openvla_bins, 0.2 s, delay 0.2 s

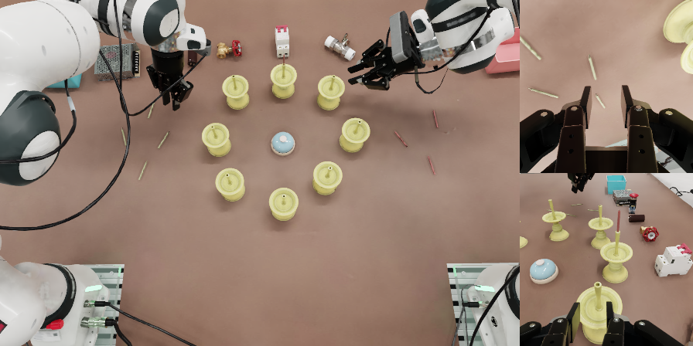R 244 -255 1043, -78 18 61, 4 -94 33, 31. L -233 -184 1051, -11 66 74, 81 49 -32, 31. Camera 1051, -4 -32 -95

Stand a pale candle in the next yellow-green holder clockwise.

128 128 128 129 128 128 91 121 139 142 126 125 127 93
